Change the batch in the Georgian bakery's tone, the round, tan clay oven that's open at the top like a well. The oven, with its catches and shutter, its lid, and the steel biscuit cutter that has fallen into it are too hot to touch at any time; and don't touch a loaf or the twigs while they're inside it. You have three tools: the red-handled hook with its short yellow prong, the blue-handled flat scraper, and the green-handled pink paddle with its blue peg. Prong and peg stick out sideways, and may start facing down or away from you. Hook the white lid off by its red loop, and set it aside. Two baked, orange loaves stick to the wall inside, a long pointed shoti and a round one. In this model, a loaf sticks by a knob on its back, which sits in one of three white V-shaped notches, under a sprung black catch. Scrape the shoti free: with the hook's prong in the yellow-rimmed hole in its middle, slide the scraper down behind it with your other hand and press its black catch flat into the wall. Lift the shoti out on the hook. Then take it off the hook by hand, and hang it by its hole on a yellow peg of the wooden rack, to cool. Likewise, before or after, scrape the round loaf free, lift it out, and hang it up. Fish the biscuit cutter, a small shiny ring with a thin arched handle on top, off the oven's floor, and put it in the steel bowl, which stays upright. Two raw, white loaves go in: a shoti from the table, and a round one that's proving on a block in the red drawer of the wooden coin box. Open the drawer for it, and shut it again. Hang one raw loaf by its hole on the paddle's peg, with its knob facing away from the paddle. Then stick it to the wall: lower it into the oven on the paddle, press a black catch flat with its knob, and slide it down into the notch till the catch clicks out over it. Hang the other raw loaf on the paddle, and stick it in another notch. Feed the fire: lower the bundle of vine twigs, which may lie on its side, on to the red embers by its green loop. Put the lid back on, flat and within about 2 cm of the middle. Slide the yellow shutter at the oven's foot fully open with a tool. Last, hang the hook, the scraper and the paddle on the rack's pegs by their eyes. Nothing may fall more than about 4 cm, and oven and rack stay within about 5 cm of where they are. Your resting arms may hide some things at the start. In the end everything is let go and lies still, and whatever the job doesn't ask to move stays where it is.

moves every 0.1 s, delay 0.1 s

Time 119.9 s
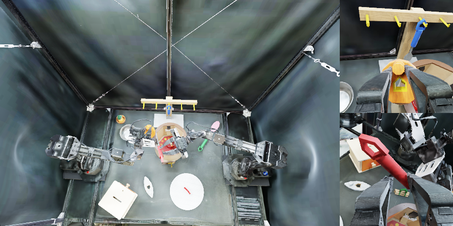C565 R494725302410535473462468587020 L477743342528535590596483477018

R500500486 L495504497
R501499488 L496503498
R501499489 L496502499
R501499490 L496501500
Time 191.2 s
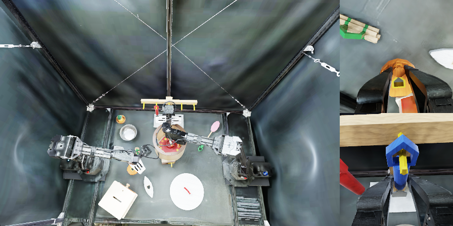C565 R505759378504549587600500495017 L455796299504600504564500423017

R503497496 L501494504503499500490
R505494492500500499490 L502489507507499499490
R504494488 L506483516512499497490
R503495487500500501490 L509478521516500495490
R502498487 L512476528519499494490
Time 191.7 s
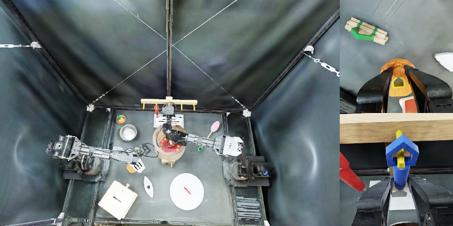C565 R505758375504549587600500496017 L455792304506599516566508425017

R502498488 L513476531521499493490
R502499489 L513476533522498493490
R502499489 L513476531522498492490
R502496487 L513474530522498492490
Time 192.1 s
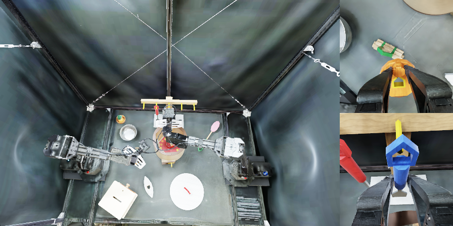C565 R505759371503549587600501496017 L458785315511591540570521432017

R502493485499501500490 L513472529522498491490
R500478489 L512471528521498491490
R498463493500500502490 L512469527521497491490
R499455497 L511467525520496490490
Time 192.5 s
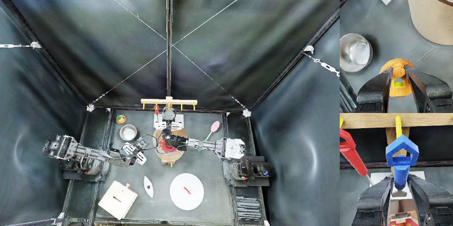C565 R504754367504550587600500496017 L461777326517578561576529441017

R501455498 L512465524520496489490
R507467500499496500490 L513464522520496490490
R512479502499492499490 L513465522520495490490
R517479502499486499490 L511464523520494490490
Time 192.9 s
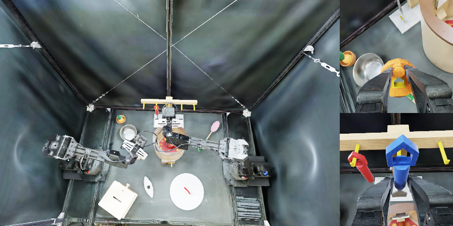C565 R505742366499550587600501501017 L463767334520560577583531454017

R521478502500482498490 L509463524520493490490
R523474503500480499490 L509462524520493489490
R524474502499479500490 L509462524520493488490
R523481498499478500490 L508462525519493488490
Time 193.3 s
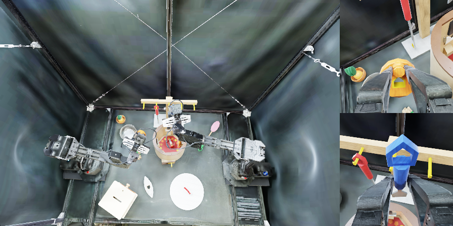C565 R512733365479550584597499525017 L465755342520539590590529468017

R523488495499478499490 L507461525519492488490
R521496490499478499490 L506460525519492487490
R520502487498478499490 L505460526519491488490
R520505486497478500490 L504458525518491487490
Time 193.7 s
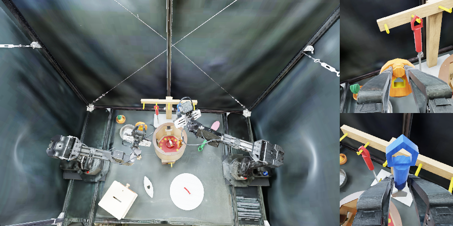C565 R520728361457550575586497551017 L467743350515517597596520482017

R520506485497478500490 L504458525517491487490
R513505491497486501490 L504470517511494491490
R512505491497486501490 L503475514509495493490
R513507487496482499490 L503475513509495493490
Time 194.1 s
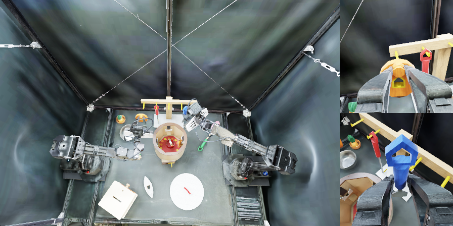C565 R526728356442552563572497570017 L467733357507503600599511492017

R518505486496480501490 L501489517508495494490
R519504486495480502490 L499504519506497497490
R518504486494480503490 L500512518504499498490
R518503484492480502490 L500515516
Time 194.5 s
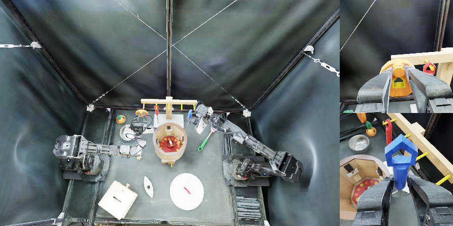C565 R533728350428553545550494587017 L467733363503497600600505497017

R518502484492480502490 L501510510
R518501483493479502490 L501503506
R517500486493478502490 L503497501502500499490
R516499488494478503490 L503493500502500498490
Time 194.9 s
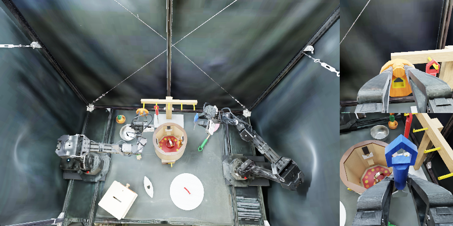C565 R541728344420555522525497597017 L467735365503496600600505497017

R509498493495486503490 L503494500
R506496495495489503490 L503493500
R505497494496489502490 L503493500
R506497495496489502490 L503494500
